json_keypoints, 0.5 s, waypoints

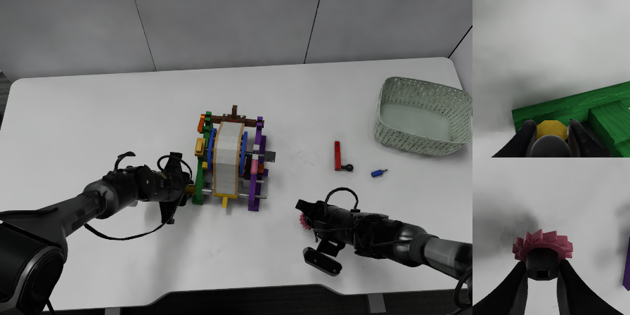R 259 -147 48, 42 24 -87, 36 84 41, 19. L 330 125 51, 30 -30 -91, 92 -15 35, 20. Camera 14 11 861, 43 0 -90, -4 -100 -2
{"right": {"points": [207.8, -176.6, 152.2, 251.5, -163.6, 39.5, 265.7, -130.8, 55.6]}, "left": {"points": [294.3, 160.6, 159.5, 348.6, 122.0, 57.7, 311.7, 127.8, 43.6]}}

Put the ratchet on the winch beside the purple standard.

{"right": {"points": [229.0, -180.3, 146.0, 263.7, -114.6, 51.2, 277.1, -106.7, 63.7]}, "left": {"points": [294.0, 161.1, 159.2, 339.3, 123.5, 54.2, 320.9, 126.4, 47.1]}}
